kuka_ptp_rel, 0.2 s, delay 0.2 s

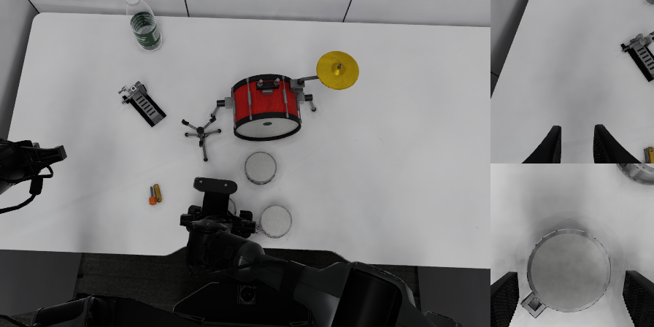R joints 72 126 -84 -25 52 88, 210 72 41, 33 -3 -94, -4 -100 2, 75. L joints 15 60 -55 0 55 0, 264 386 256, 51 16 -85, 29 -96 -1, 22. Camera 100 16 864, 27 2 -96, 6 -100 0

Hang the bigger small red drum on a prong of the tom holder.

R: PTP_REL {A1 -0.25, A2 0.61, A3 0.17, A4 -0.29, A5 -0.82, A6 0.22}
R: GRIP(76.0)
L: GRIP(22.3)
